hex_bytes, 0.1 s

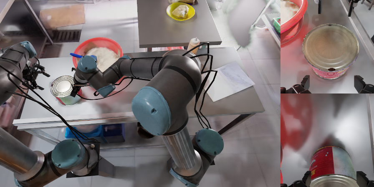R -375 815 496, -48 87 13, -27 0 -96, 87. L -565 815 532, 53 85 -6, -12 1 -99, 87. Camera 944, -1 87 49, 100 1 0

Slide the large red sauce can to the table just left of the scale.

83D80086B8008008000027CD7FE874800800800010
